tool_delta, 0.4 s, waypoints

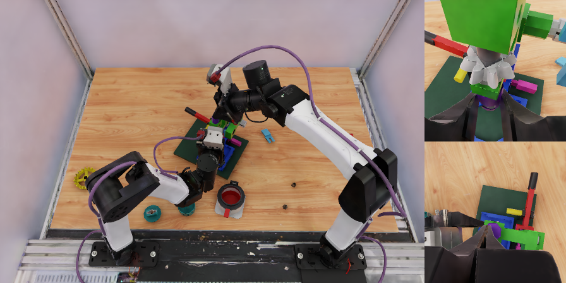R -4 690 508, -81 52 28, 33 0 95, 0. L -6 837 512, 18 12 98, 98 0 -18, 25. Camera 954, -2 86 52, 100 2 0

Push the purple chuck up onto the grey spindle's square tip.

R507500499500503499500 L494498499500498501486
